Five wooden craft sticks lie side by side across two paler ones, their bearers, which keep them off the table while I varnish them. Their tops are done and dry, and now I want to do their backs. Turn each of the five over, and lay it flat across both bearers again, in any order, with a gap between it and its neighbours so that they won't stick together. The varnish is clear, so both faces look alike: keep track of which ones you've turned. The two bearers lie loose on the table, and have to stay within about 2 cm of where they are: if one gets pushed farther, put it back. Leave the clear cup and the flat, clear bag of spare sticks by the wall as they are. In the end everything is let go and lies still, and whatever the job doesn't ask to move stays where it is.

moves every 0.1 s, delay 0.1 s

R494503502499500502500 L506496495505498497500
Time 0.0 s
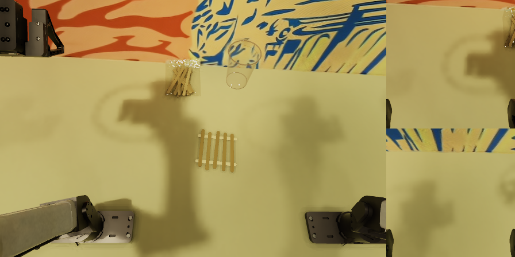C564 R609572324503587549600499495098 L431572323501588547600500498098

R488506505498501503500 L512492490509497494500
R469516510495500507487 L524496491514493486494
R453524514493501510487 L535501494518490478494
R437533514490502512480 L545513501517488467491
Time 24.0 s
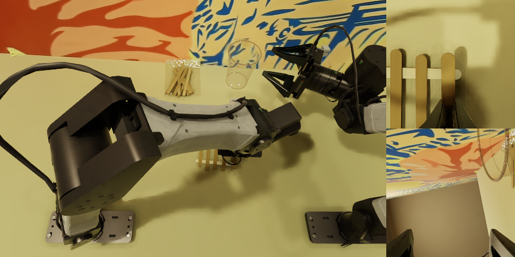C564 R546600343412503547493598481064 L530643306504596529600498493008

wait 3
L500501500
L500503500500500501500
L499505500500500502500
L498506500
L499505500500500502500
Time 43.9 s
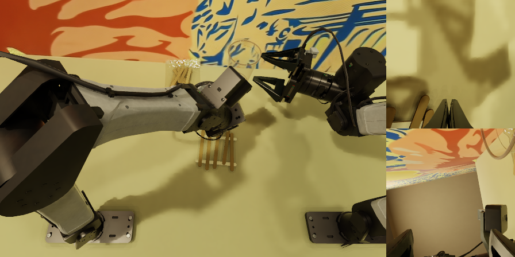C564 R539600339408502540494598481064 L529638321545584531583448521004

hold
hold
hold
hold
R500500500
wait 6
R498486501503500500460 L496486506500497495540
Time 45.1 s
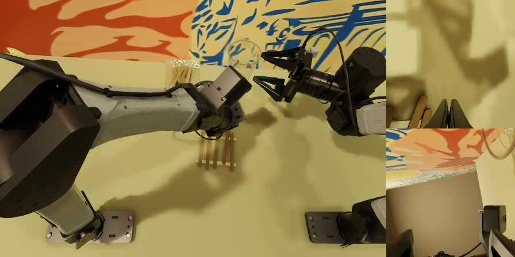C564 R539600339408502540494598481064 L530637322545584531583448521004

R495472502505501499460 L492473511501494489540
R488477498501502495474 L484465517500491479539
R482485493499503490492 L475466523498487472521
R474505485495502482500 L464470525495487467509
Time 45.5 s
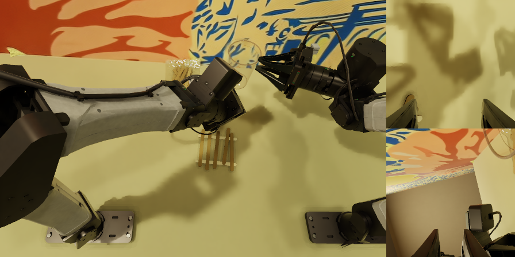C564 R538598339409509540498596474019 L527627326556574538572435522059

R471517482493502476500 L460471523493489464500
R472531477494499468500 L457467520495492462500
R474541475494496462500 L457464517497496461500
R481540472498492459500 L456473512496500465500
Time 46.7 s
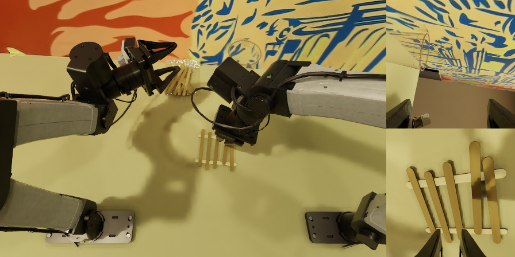C564 R519635305479598501594520471018 L492599345585504553495401516064

R503518500504492486500 L503513498495502500500
R508516498502495491500 L502512499495502500500
R512517494501496492500 L502511499495502500500
R511514492500497494500 L502511500496501500500
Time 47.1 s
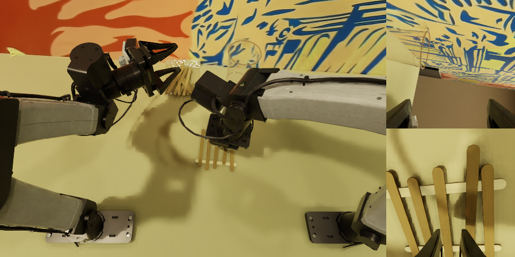C564 R520640305492600502597509478018 L492599344585504552495402516064

R511513491499497494500 L501510500496501500500
R508511492499497495500 L501511500496501500500
R507510493499497495500 L501511500496501500500
R507510493499497495500 L501511500496501500500
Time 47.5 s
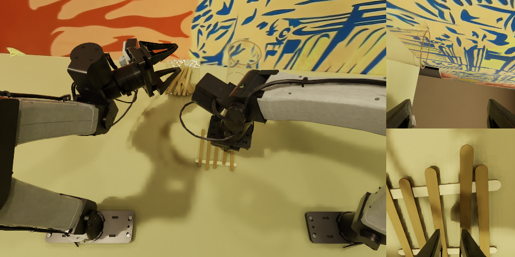C564 R521641304494600502597507478018 L492599344586504552495402517064

R507509493500497496500 L501510501496501500500
R506508493500498496500 L501510501496501500500
R507508493500498496500 L501509500496501500500
R507508493500498496500 L501508500496501500500
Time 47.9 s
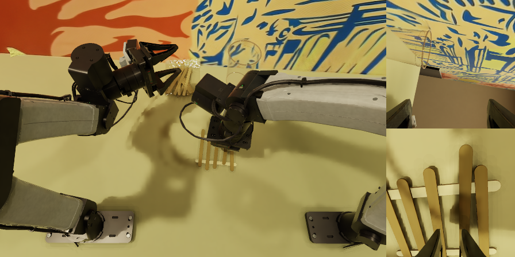C564 R521641304494600502597506479018 L492600344586505551495402517064

R507508493499498496500 L501508500497501500500
R507508493499498496500 L501508500497501500500
R507508493500498496500 L501508500496501500500
R507508493499498496500 L501508500496501500500
R507508493499498496500 L501507500497501500500
R507508493500498496500 L501508500497501500500
R507508493499498496500 L501508500496501500500
R507508493499498496500 L501508500496501500500
R507508493499498496500 L501507500497501500500
R506508493500498496500 L501507500497501500500
R506508493499498496500 L501508500497501500500
R506507494499498497500 L501508500496501500500
R506507495500498497500 L501508500496501500500
R506507495500498497500 L501507500497501500500
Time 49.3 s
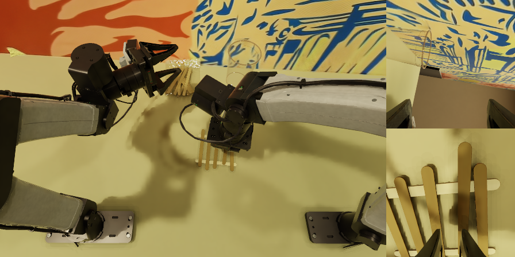C564 R521642304495600501598505479018 L492600344586505551495402517064

R505506495500498497500 L501507500497501500500
R504505496500498497500 L501508500497501500500
R504505496 L501508500497501500500
R504505496 L501508500496501500500
R504505496 L501508500496501500500
R504505496 L501507500497501500500
R504505496 L501507500497501500500
R504505496 L501508500497501500500
R504505497 L501508500497501500500
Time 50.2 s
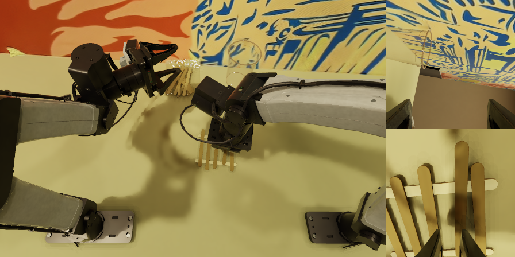C564 R522642303496600502598505480018 L492600344586505551495402517064

R503504498 L501508500496501500500
R502503499 L501508500496501500500
R501502499 L501507500497501500500
R501502499 L501507500497501500500
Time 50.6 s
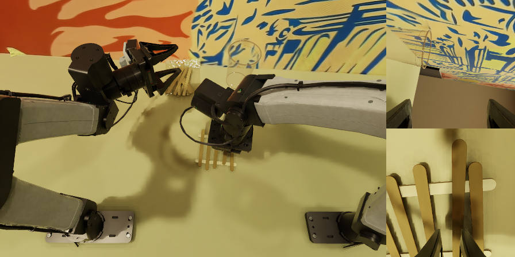C564 R522643303497600501598503481017 L492600344586505551495402517064

R501502498 L501508500497501500500
R501502498 L501508500497501500500
R501501499 L501508500496501500500
L501508500496501500500
L501507500497501500500
L501508500497501500500
L501508500497501500500
L501508500496501500500
L501508500496501500500
L501508500497501500500
L501507500497501500500
L501508500496501500500
L501508500497501500500
L501507500497501500500
L501508500496501500500
L501508500497501500500
L501507500497501500500
L501508500496501500500
L501508500497501500500
L501507500497501500500
R501503499 L501508500496501500500
R501505499499501499500 L501508500497501500500
R502507498498501498500 L501507500497501500500
R501508499498500498500 L501508500496501500500
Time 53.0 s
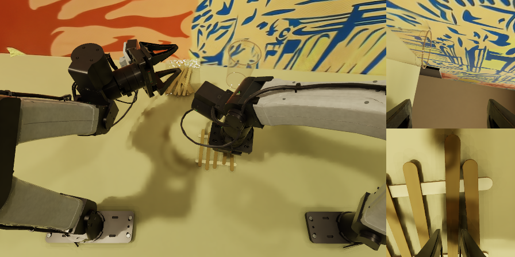C564 R523645302499600500598501481017 L492600344586505551495402517064

R501508499 L501508500496501500500
R500507500499501499500 L501507500497501500500
R500505500 L501507500497501500500
R500505500 L501508500497501500500
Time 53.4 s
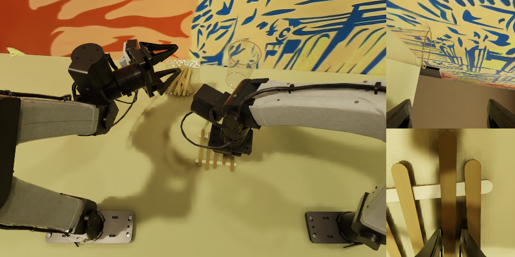C564 R524646302501600499598499481017 L492600344586505551495402517064

R500505500 L501508500497501500500
R500505500 L501508500496501500500
R500505500 L501508500496501500500
R500505500 L501507500497501500500
R500505500 L501507500497501500500
R500505500 L501507500497501500500
R500505500 L501508500497501500500
R500505500 L501508500497501500500
R500505500 L501506500497501500500
R500505500 L501505500
R500505500 L501505500
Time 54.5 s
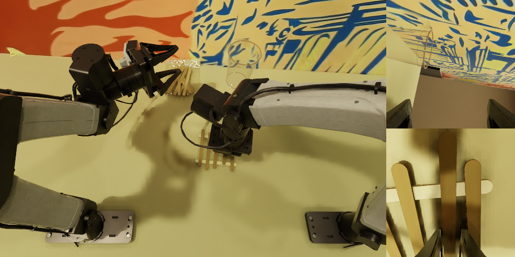C564 R524646302501600499598499481017 L493601344586505551495402518064

R500505500 L501505500
R500505500 L500505500
R500505500 L500505500
R500505500 L500504500
R500505500 L500504500
R500505500 L500504501
R500505500 L500504501
R500505500 L500504501
R500505500 L500503501
R500505500 L500503501
R500505500 L500502500
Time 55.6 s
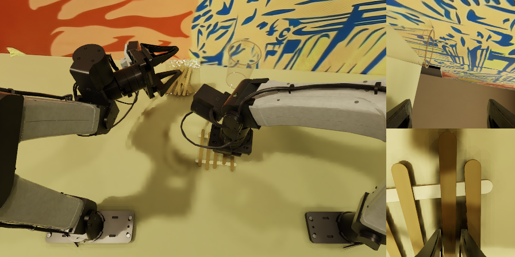C564 R524646302501600499598499481017 L493601344586506551495402519064

R500505500
R500505500
R500505500499501499490
R500505500499501499490
R501505500
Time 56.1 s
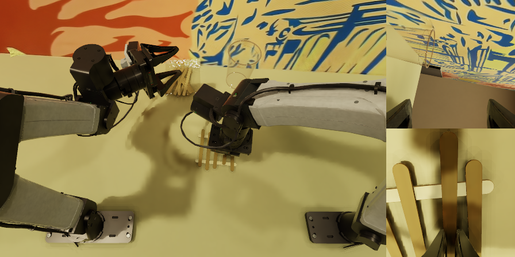C564 R524646302501600499598499481011 L493601344586506551495402519064

R501505499
R501505499
R501505499
R501505499
R501505499
R501505499
R501505499
R501505499
R501505499
R501505500
R501505499
R498494502501501502500
R495483504503501505500
R494478504504501506500
R492474505505501508500
R491467510506503512500 L501500500
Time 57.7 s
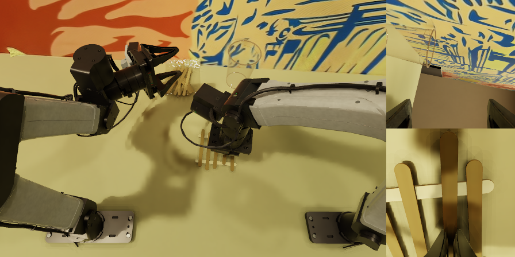C564 R523646302500600500598500481008 L493602344586506550495402520064

R491464513506506514500 L502500499
R482465519505510524500 L505500498500502500500
R473467524504514534500 L508500496
R471467525500516540500 L511499494500503499500
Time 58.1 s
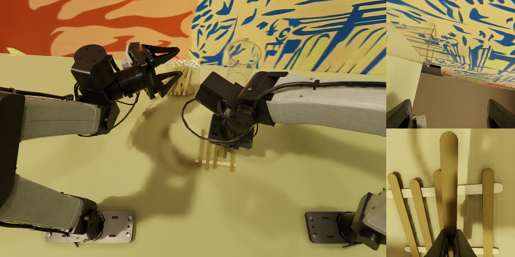C564 R519638307484598509596517478008 L494602344587506550495402520064

R472467522497515542500 L513499492500504499500
R475463520495513544500 L514499491500505500500
R479460518494510544500 L515498490501505500500
R486452513495505545500 L517498488501506500500
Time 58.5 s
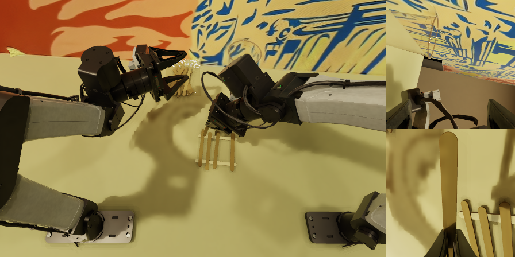C564 R511633317450585518578553468008 L497602341589506546496402522064

R491447510496502545500 L518497487502506500500
R500441501498496544500 L519497486502506500500
R507439494499492542500 L519497486502506500500
R515440483501488538500 L518497486501506500500
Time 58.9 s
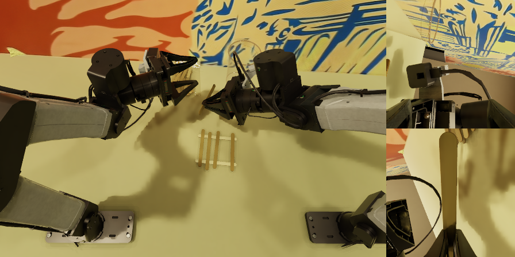C564 R508618326416547527538587468008 L504602336592507538498403522064

R519442475503484535500 L518497486501506500500
R519450468504483528500 L517497485502506499500
R518459465504482522500 L517496485502506499500
R507478468500484513500 L516497486502506499500
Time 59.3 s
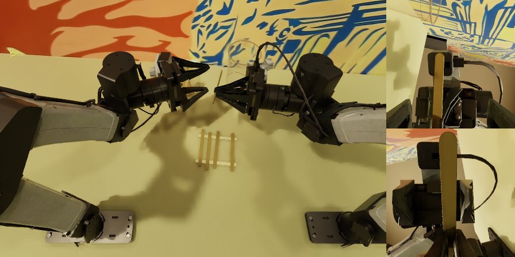C564 R514603323403511521507598480008 L510602331595507531499402522064

R497493473496486507500 L515498486501505500500
R495498482497490503500 L513498487501505500500
R497500491498494501500 L512497488501504500500
R498497493500496501500 L509497490501504499500
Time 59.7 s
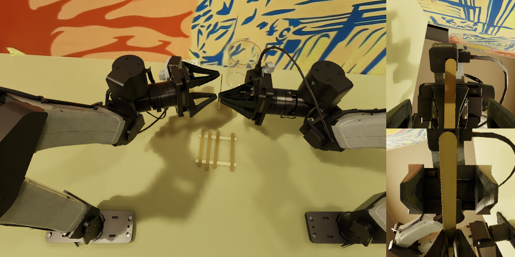C564 R515601318401504513501598480008 L515602326597507525501403522064

R499495493500496501500 L508496491502503499500
R499495493500496501500 L506496494
R499495493500496501500 L505497495
R499495493500496501500 L502497498501501500486
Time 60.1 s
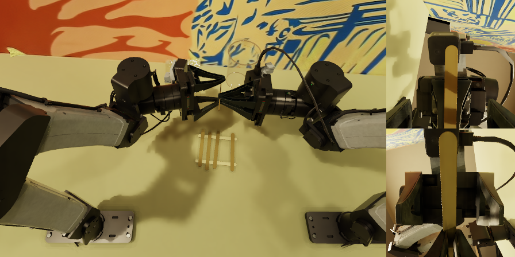C564 R515601318401504512501598480008 L518602324597507521502403522064

R499495493500496501500 L501497500501500500486
R499495493500496501500 L500496500502500499493
R499495493500496501500 L500495500
R499495494500497501500 L500495500
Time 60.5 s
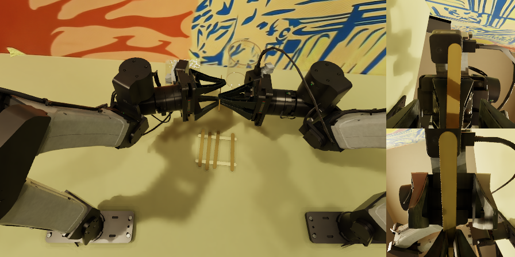C564 R515601317401504512501598480008 L518603323598507520502403523050

R499495496 L500497500
R499495498 L500497500501500500484
R500495498 L500497500501500500484
R500495499 L500497500502500499492
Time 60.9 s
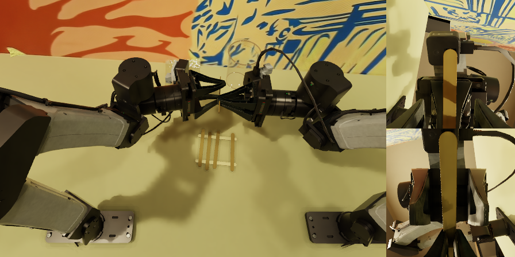C564 R515601317401504510502598479008 L518602323598507521502403522042

R500495499 L500495500
R500495499 L500496500
R500495499 L500497500
R500495499 L500497500
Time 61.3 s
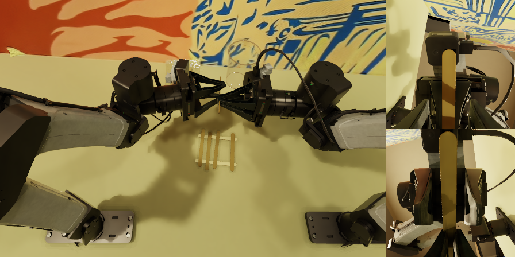C564 R515601316401504510502598479008 L518602323598506521502402522034

R500495499 L500497500
R500495499 L500497500
R500496500 L500497500
R500497500 L500498500
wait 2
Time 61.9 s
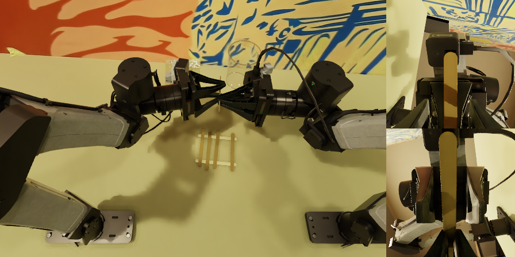C564 R515600316400503509501598479008 L518602323598506521501402521034

hold
hold
L500500500500500500473
L500500500500500500473
L500500500500500500489
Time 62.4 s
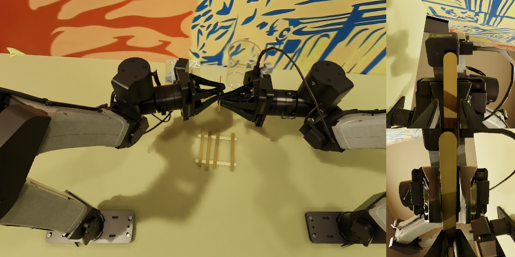C564 R515600316400503509501598479008 L518602323598505521501402521019

hold
hold
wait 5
R500500501501500501515
R500499501501500501515
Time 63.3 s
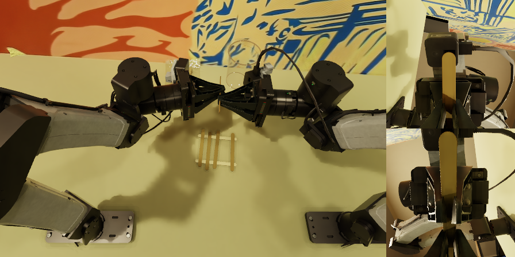C564 R515600316400503509501598479008 L518602323598505521501402521008

R500501500500500500508
R500503500
R500503500
R500502500
R506502509499503500540
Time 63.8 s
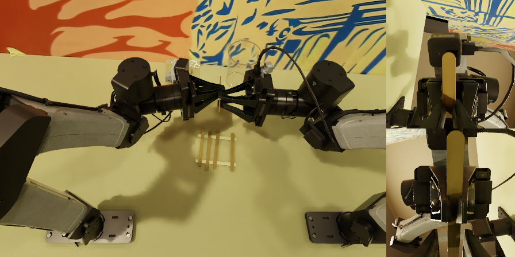C564 R515599316400502509500598481023 L518602323598505521501402521008

R513502517499506500540
R522502526499509500521 L498498510500497502500
R529503533499512500500 L497496519500495503500
R535503537500514500500 L512502521500494509500
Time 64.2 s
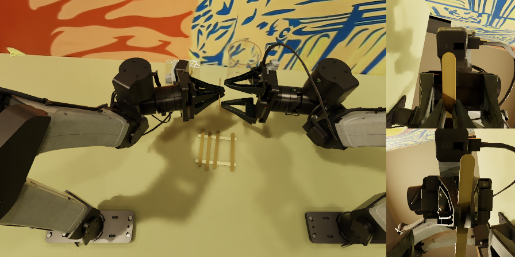C564 R517599319401502513500598480063 L518603323598507520502403523008

R539503538500515499500 L526505524501494514500
R544503538499516499500 L535517521503493523500
R546503537500517500500 L538526518506492530500
R544501532501515500500 L531529511511494536500
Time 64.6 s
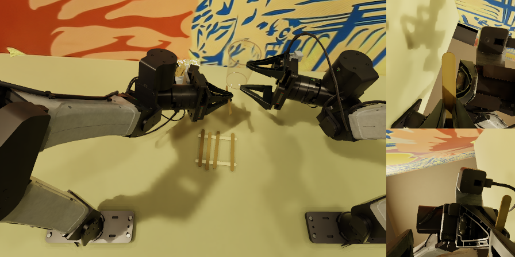C564 R532599333405503532496598480064 L526614325593533519525410536008

R541501528500514500500 L525529508515496539500
R532503520499511500500 L515524501519501541500
R524503515500508500500 L509522497521505542500
R510503507500503500500 L500516494523510543500
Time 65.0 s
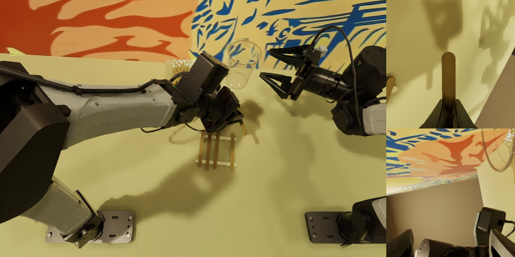C564 R544599342411502546493598482064 L533628318568571515565431533008

R500503501499500500500 L495512493524514543500
R498503500 L490506494525517541500
R500503501 L488503495525519539500
R500503501 L489505500522517532500
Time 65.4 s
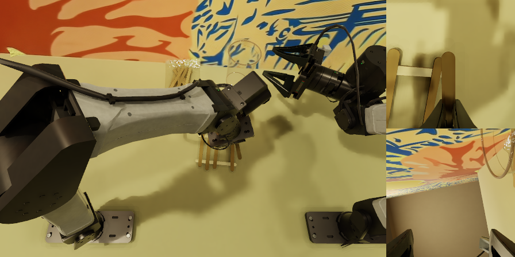C564 R546599342412502547493598482064 L529636307530594516594468509008

R500503501 L492508504519515526500
R500503501 L491512508513509518500
R500503501 L490515509509505512500
R500503501 L494507510507502507500
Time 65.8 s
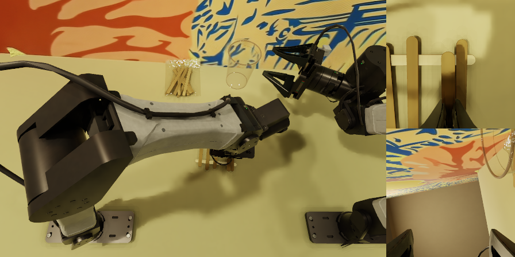C564 R546599342412502547493598482064 L526642303507597524599495490008

R500503501 L495503509506500504500
R500503501 L497501508505500503500
R500503501 L497500507504500502500
R500503501 L497500506504500502500
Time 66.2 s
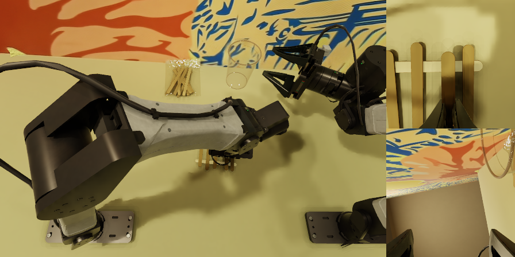C564 R546599342412502547492598482064 L525643304505596526599498489008

R500503501 L497501506503500502500
R500502501 L497501506503499502500
L498501505503499502500
L498501505503499502500
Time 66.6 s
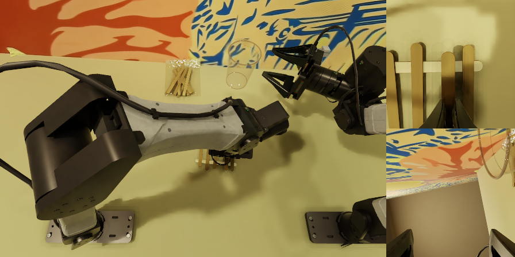C564 R545600342412502547493598481064 L525643304505596526599498489008

L498501505503499502500
L498500506504499502500
L498500506504499502500
L498499505503499501500
L499499505
L499499504
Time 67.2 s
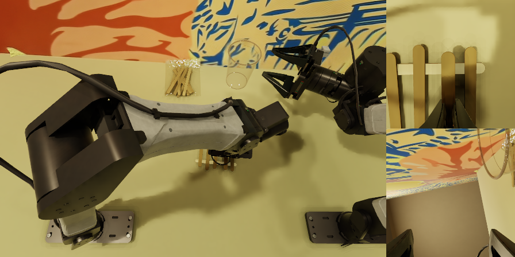C564 R545600342412502547493598481064 L524643305504596527599499489008

L499499504
L499499504
L499499504
L499499503
L499500503
L500500502
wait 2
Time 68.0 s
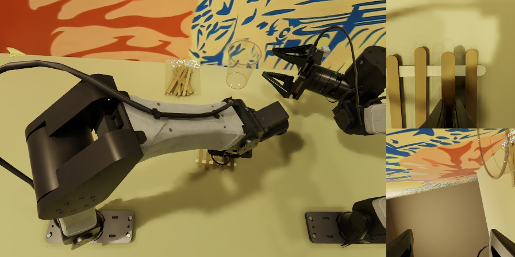C564 R545600342412502547493598481064 L524643305504596528599500489008

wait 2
L499502501
L499504501500500501500
L497507500499500503500
L496509499499500503500
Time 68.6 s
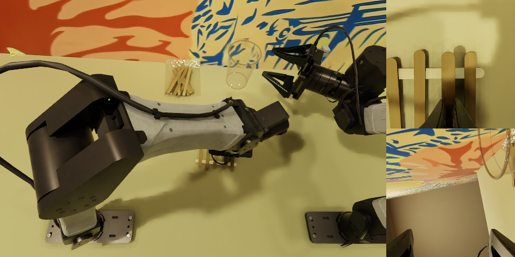C564 R545600343412502547493598481064 L524644306504596529599500489008

L497507499
L498504499499500502500
L498504499
L498503499
